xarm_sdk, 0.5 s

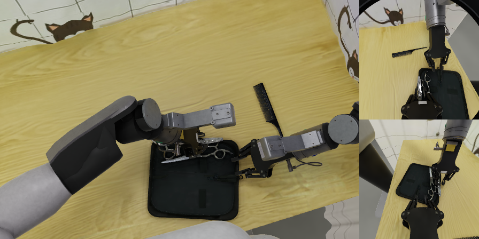R 236 -174 52, 5 79 -61, 100 -6 -1, 25. L 319 -108 46, -10 -49 -87, -98 19 0, 22. Camera 110 9 1078, 26 -8 -96, -29 -96 0
right.set_servo_cartesian([235.7, -173.8, 52.1, -179.2, -52.5, 85.7])
right.set_gripper_position(296)
left.set_servo_cartesian([319.4, -107.9, 46.0, 179.8, -30.0, -100.8])
left.set_gripper_position(262)

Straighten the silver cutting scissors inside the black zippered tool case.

right.set_servo_cartesian([235.9, -173.7, 52.2, -179.3, -52.5, 85.7])
right.set_gripper_position(309)
left.set_servo_cartesian([321.4, -107.7, 65.4, 180.2, -30.3, -100.9])
left.set_gripper_position(264)
